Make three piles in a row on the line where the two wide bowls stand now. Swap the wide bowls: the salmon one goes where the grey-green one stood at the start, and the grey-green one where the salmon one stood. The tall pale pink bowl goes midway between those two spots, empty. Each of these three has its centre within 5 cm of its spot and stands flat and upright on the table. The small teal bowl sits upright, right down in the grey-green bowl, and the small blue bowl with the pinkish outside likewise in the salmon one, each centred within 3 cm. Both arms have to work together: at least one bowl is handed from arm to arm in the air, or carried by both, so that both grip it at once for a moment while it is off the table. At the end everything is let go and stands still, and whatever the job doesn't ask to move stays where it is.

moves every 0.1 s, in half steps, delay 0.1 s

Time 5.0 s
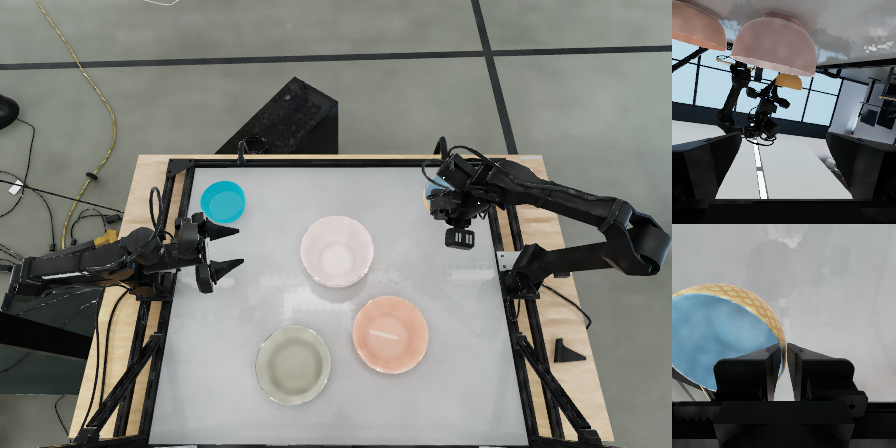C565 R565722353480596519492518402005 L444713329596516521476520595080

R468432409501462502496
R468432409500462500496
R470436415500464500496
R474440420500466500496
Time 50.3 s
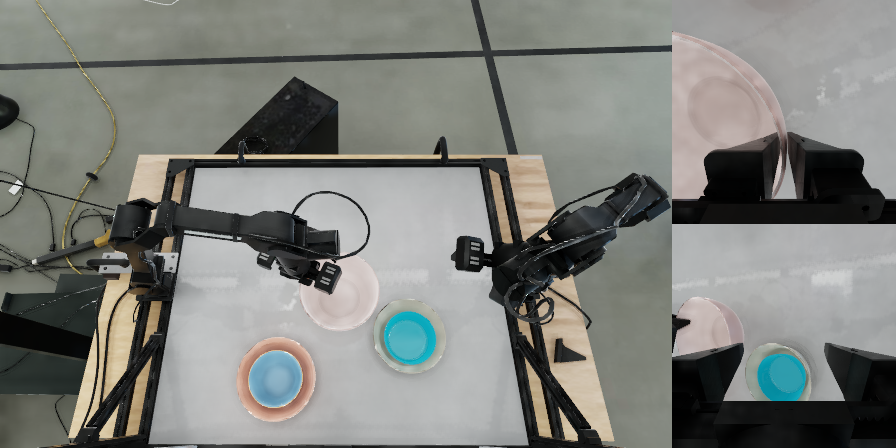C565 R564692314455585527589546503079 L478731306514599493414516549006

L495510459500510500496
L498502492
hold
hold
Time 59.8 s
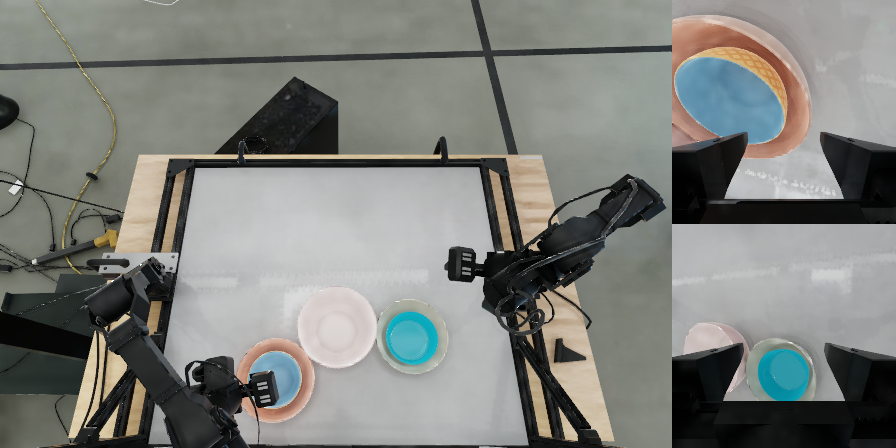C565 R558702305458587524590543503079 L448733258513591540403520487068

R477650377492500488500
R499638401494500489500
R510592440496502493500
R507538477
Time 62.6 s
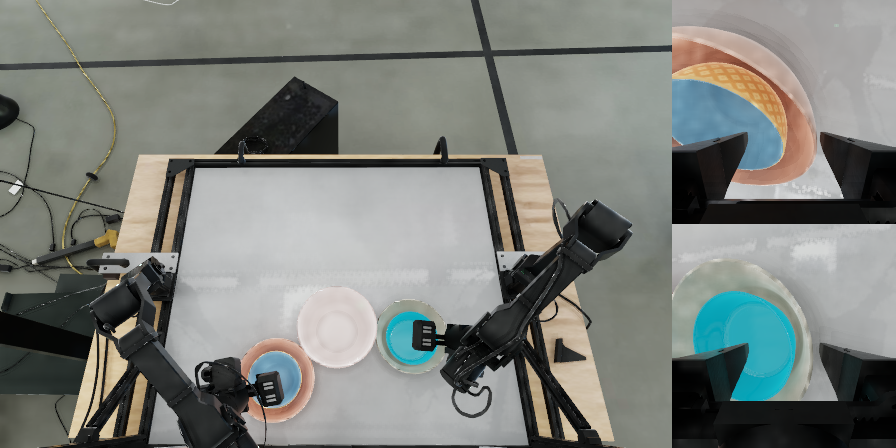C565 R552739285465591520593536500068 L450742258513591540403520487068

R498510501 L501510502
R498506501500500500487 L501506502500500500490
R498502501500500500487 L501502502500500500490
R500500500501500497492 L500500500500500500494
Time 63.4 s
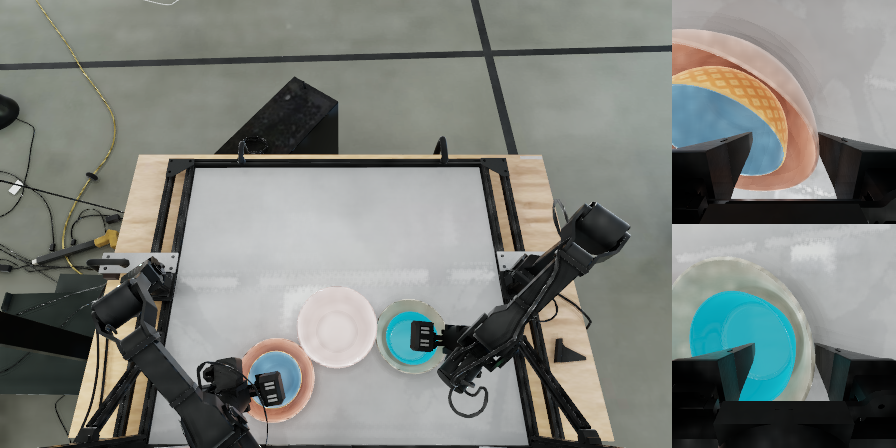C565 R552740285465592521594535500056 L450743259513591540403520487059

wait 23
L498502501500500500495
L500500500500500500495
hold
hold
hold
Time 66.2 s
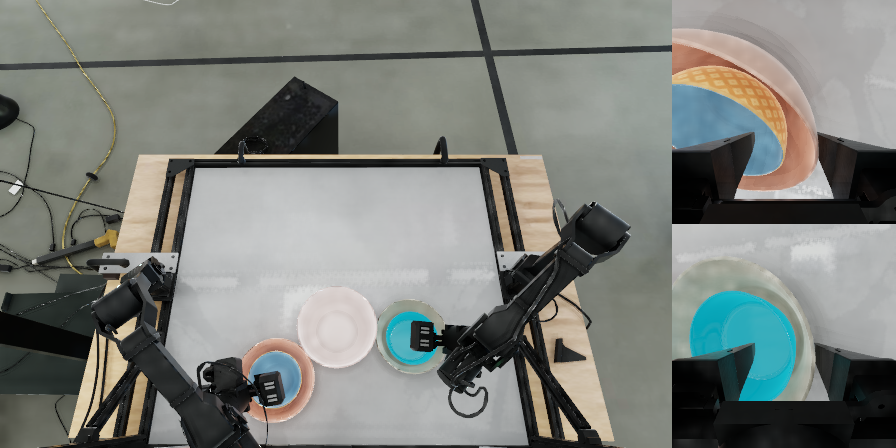C565 R552740285465592521594535500056 L450744259513591540403519487055

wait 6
R500500500498498501505
R500500500501500502505
hold
hold
hold
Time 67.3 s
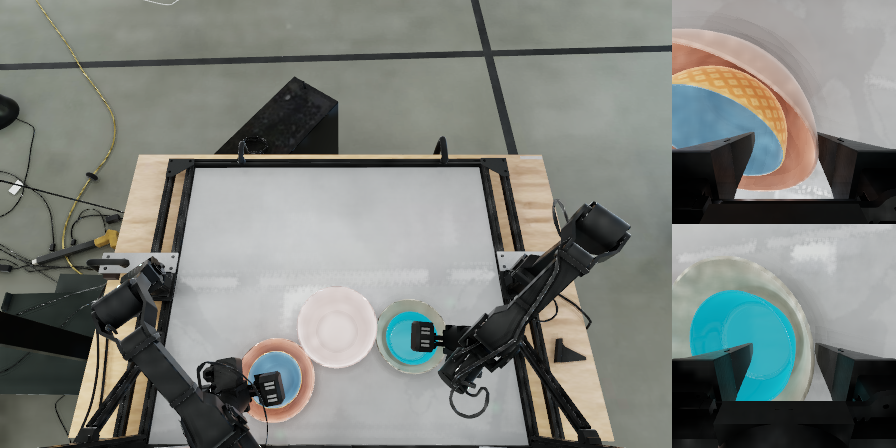C565 R552740285465591521593536500060 L450743259513591540403520487055

hold
R500500500500500500492
R500500500500500500492
R500500500500500500495
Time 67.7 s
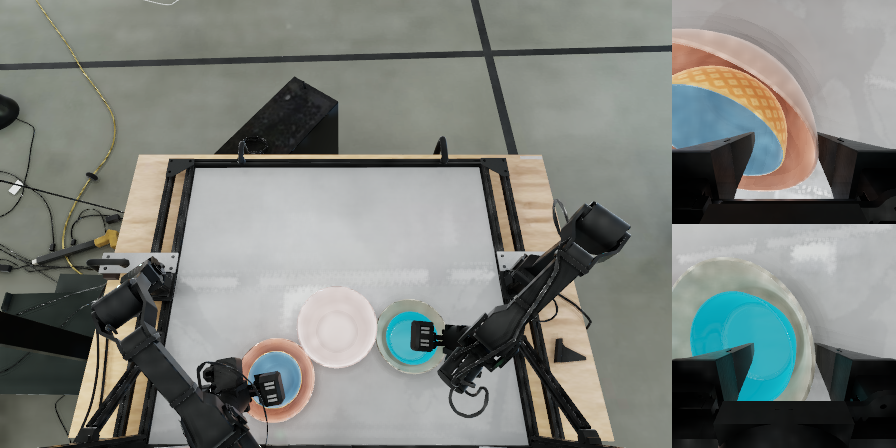C565 R552740285465591521593536500054 L450743259513591540403520487055

hold
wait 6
R500500500500500500505
R500500500500500500505
hold
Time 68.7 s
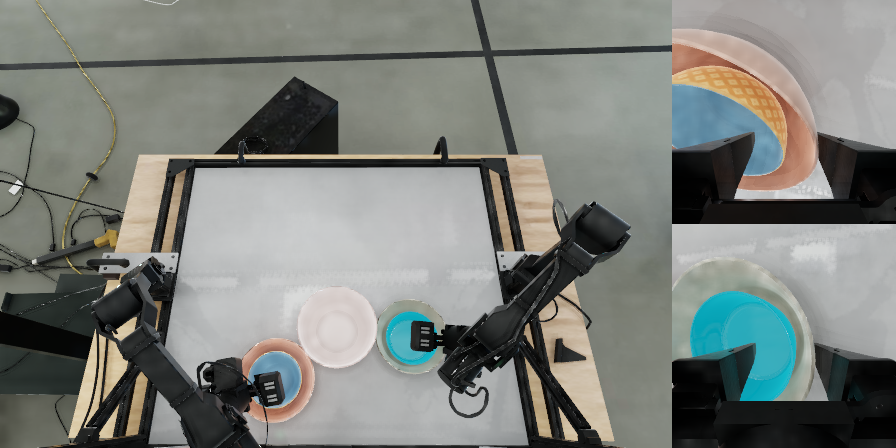C565 R552740285465591521593536500056 L450743259513591540403520487055

hold
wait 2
R500500500500500500493
R500500500500500500493
hold
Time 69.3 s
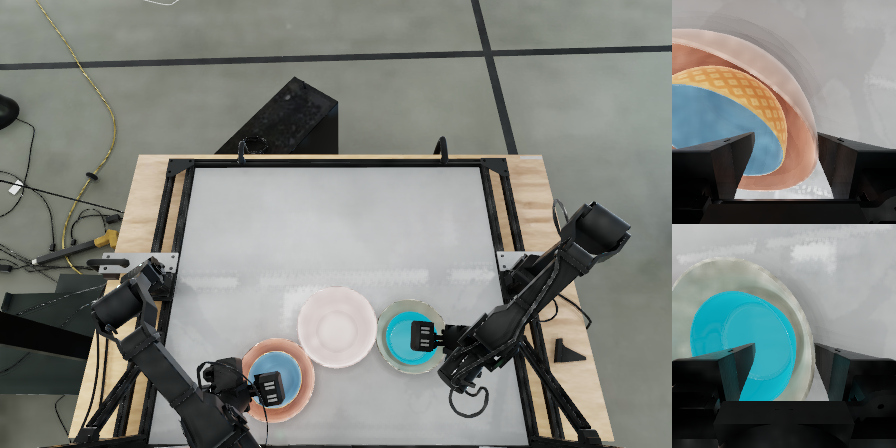C565 R552740285465591521593536500054 L450743259513591540403520487055

hold
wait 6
R500500500500500500505
R500500500500500500505
hold
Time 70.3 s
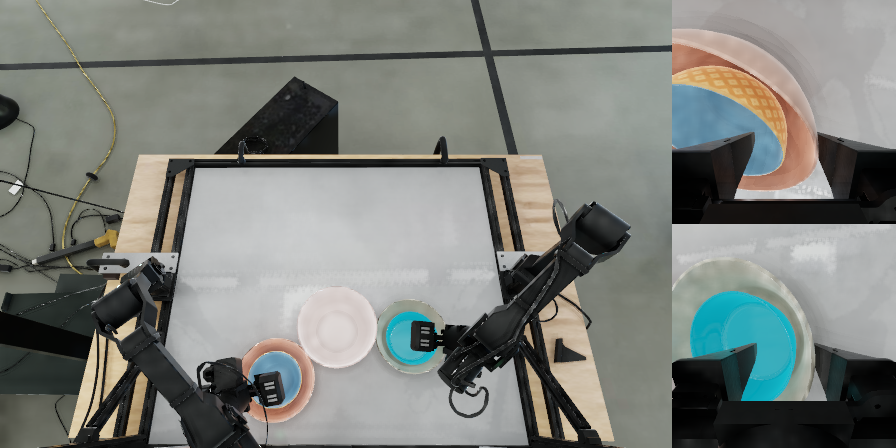C565 R552740285465591521593536500054 L450743259513591540403520487055

hold
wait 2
R500500500500500500494
R500500500500500500494
hold
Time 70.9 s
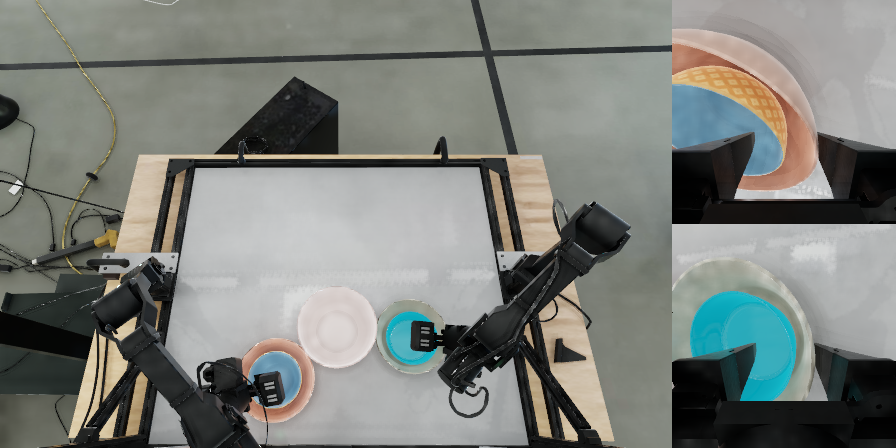C565 R552740285465591521593536500052 L450743259513591540403520487055

hold
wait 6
R500500500500500500505
R500500500500500500505
hold
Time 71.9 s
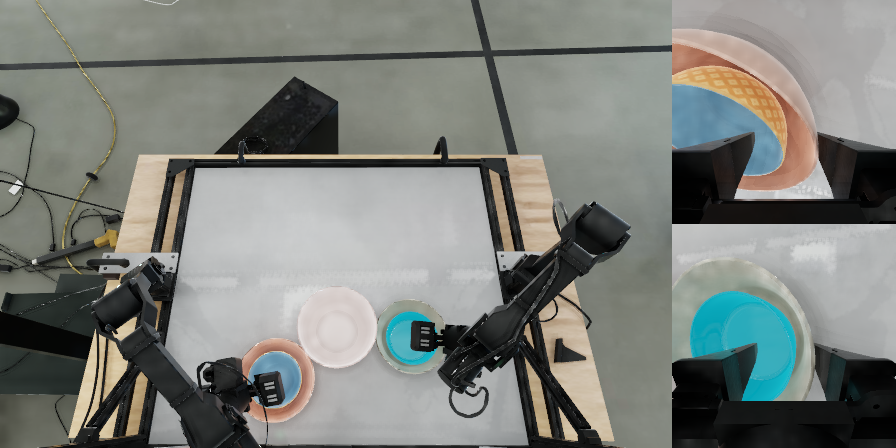C565 R552740285465591521593536500053 L450743259513591540403520487055

hold
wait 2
R500500500500500500493
R500500500500500500493
R500500500500500500495
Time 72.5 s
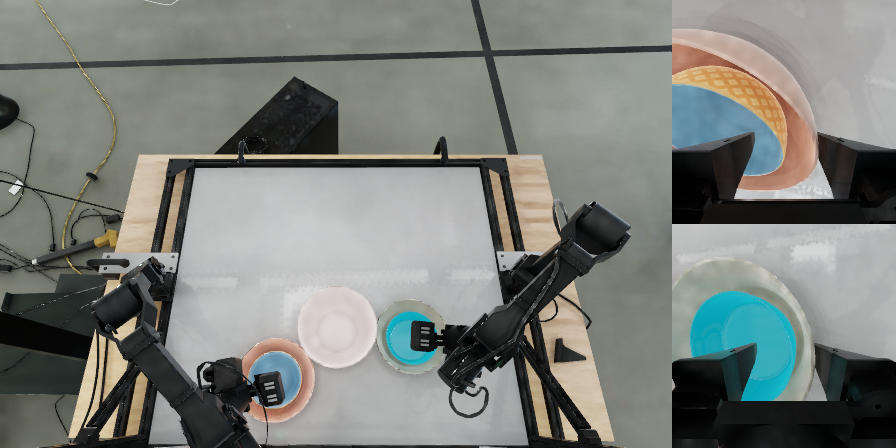C565 R552740285465591521593536500051 L450743259513591540403520487055

hold
hold
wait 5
R500500500500500500520 L500500500500500500514
R500500500500500500520 L500500500500500500514
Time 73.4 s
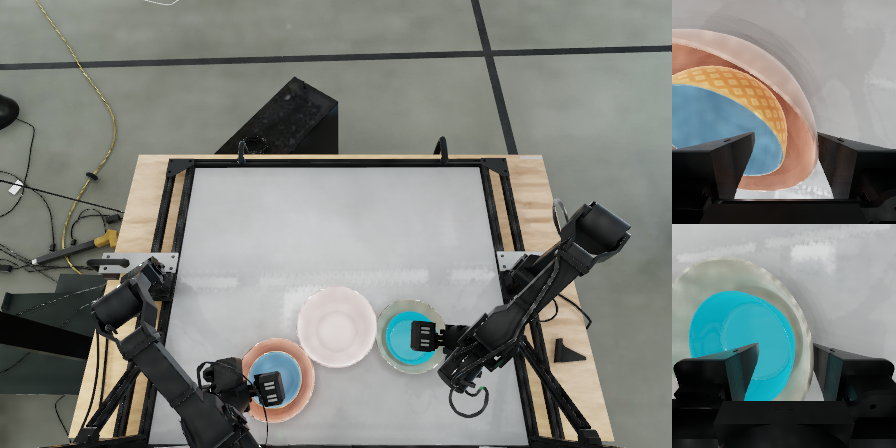C565 R552740285465591521593536500051 L450743259513591540403520487057

R500500500498500501513 L500500500500500500509
hold
hold
hold
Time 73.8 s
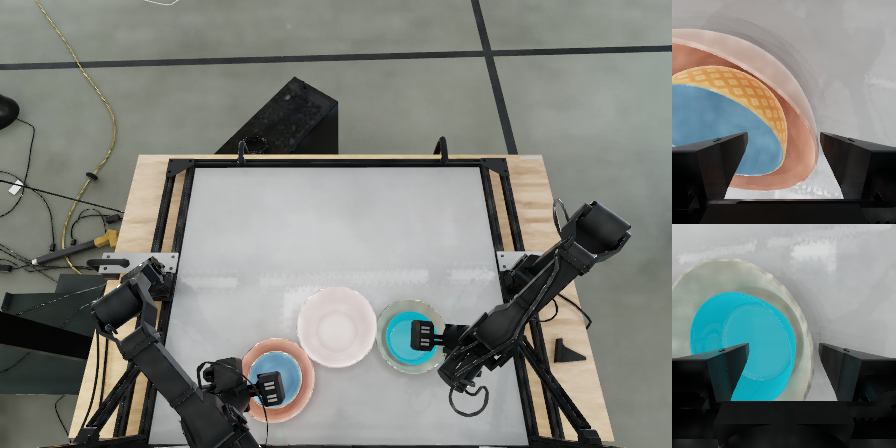C565 R552740285465591521593536500068 L450743259513591540403520487068

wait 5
R508476499 L496478499
R516452499 L491454499
R524426515502500499512 L485426518497498497512
R529412532502500499512 L480410536493500492512
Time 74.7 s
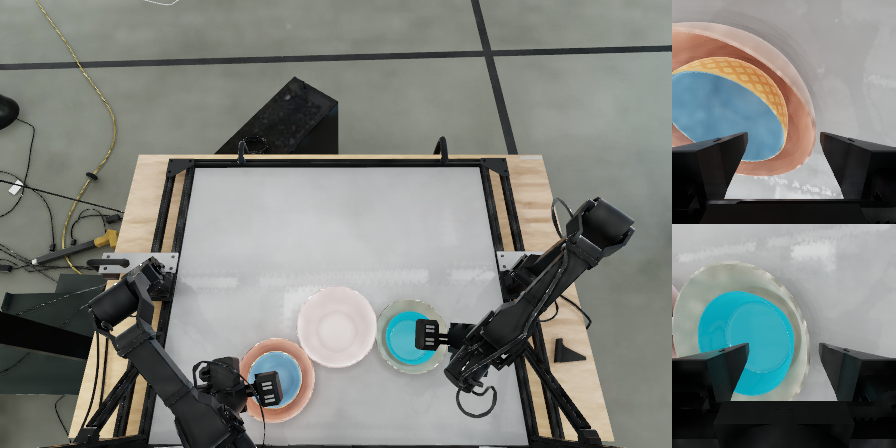C565 R554734285465591520593536500070 L449737259513591540403520487070

R524414553500500500507 L481416565487500485507
R517426566 L483428583484500482500
R513432572 L484436592483500480500
R515434571 L485438589483500480500
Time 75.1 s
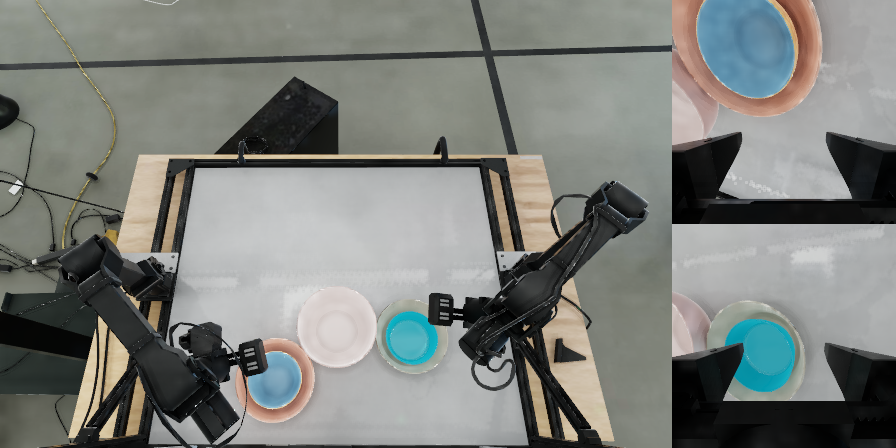C565 R558718296465591520593536500079 L445720272522592531405528484079

R513438567 L484440585486500482500
R512442561 L484444579486500483500
R507466535 L490468545491500490500
R502488512 L497490516
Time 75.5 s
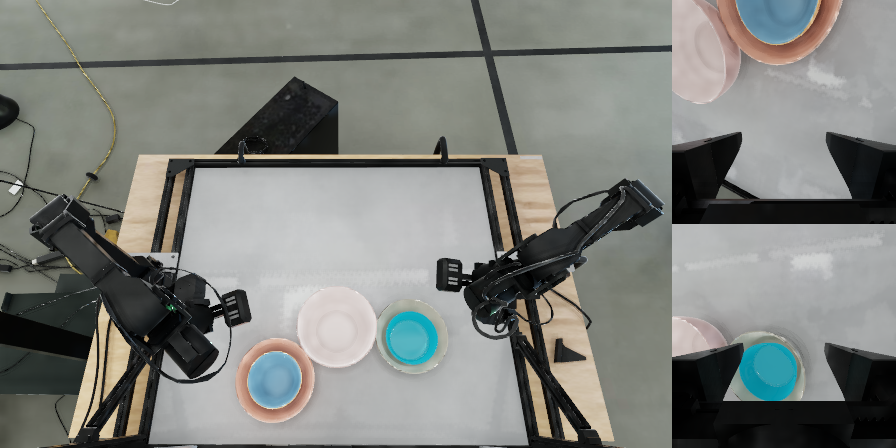C565 R561706308465592520593536500079 L442708288533592522409538481079

hold
hold
hold
hold
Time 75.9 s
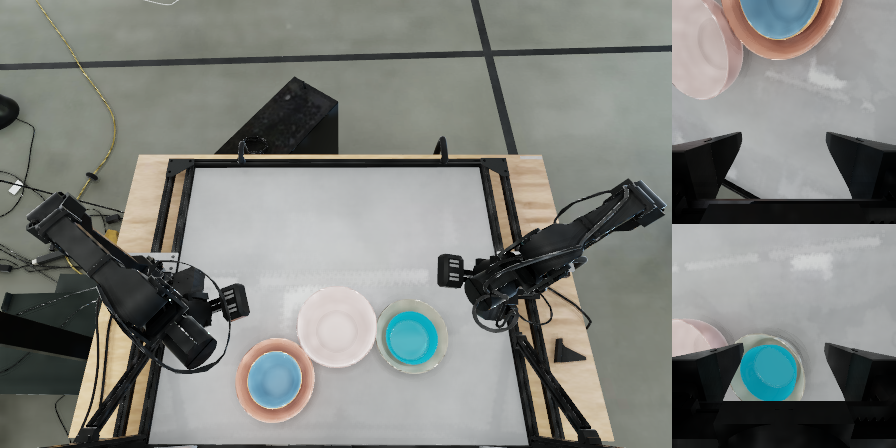C565 R561705309465592520593536500079 L442708289534592521409538481079

hold
hold
hold
hold
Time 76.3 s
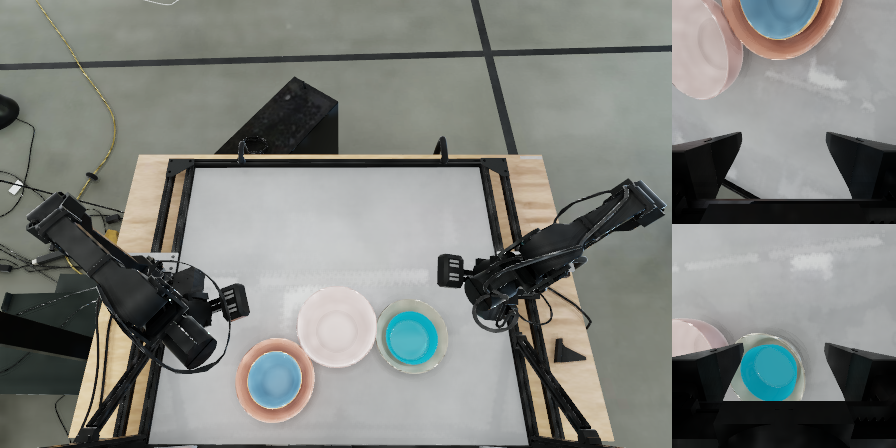C565 R561705309465592520593536500079 L442708289534592521409538481079

hold
hold
hold
hold
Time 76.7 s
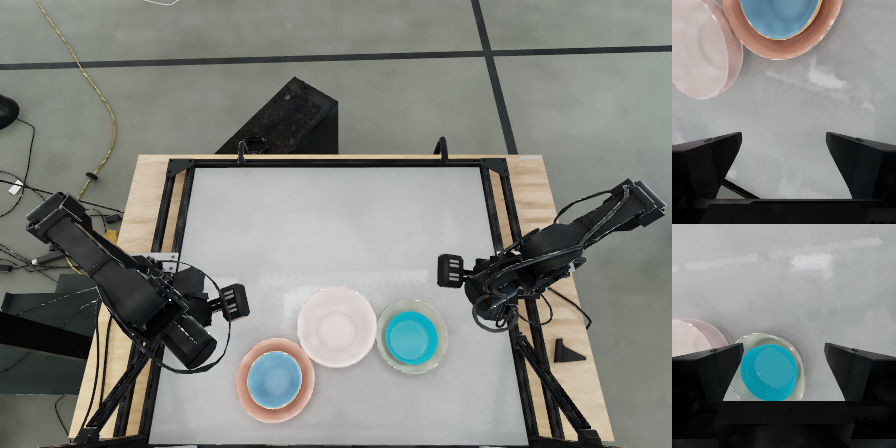C565 R561705309465592520593536500079 L442708289534592521409538481079

hold
hold
hold
hold
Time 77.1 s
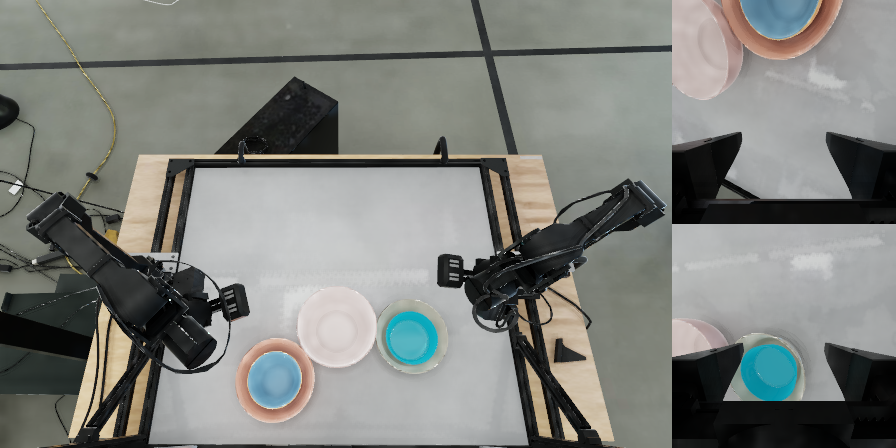C565 R561705309465592520593536500079 L442708289534592521409538481079

done
